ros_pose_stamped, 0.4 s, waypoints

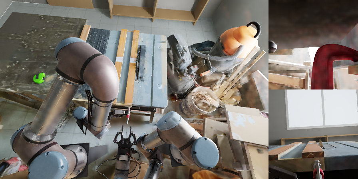R 145 8 -17, 98 -18 0, -18 -98 -6, 45. L 245 -1 -67, 3 -100 0, 2 0 100, 27. Camera 74 4 751, 39 -8 -92, -8 -100 5
right_pose: {position: {x: 0.1454, y: 0.0077, z: -0.0168}, orientation: {x: 0.701, y: -0.084, z: 0.707, w: 0.044}}
right_gripper: {position: 0.0452}
left_pose: {position: {x: 0.2453, y: -0.0007, z: -0.0667}, orientation: {x: 0.708, y: 0.018, z: 0.005, w: 0.706}}
left_gripper: {position: 0.0271}

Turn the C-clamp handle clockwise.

right_pose: {position: {x: 0.1458, y: 0.0116, z: -0.0185}, orientation: {x: 0.702, y: -0.079, z: 0.707, w: 0.038}}
right_gripper: {position: 0.0453}
left_pose: {position: {x: 0.2454, y: -0.0006, z: -0.0668}, orientation: {x: 0.708, y: 0.018, z: 0.005, w: 0.706}}
left_gripper: {position: 0.0001}
